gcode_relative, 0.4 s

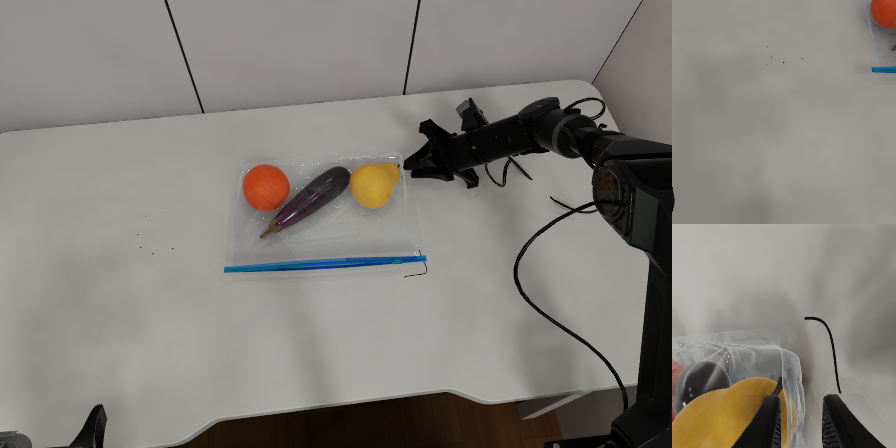R 502 -169 39, 23 72 -65, -23 -61 -76, 17. L 104 298 253, 82 -4 -57, -5 -100 -1, 100. Camera 4 30 751, 49 -6 -87, -12 -99 0

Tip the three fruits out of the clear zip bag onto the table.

T1 G91 G1 X1.2 Y4.0 Z0.1 A-0.1 B-0.1 C-0.1 S12.9
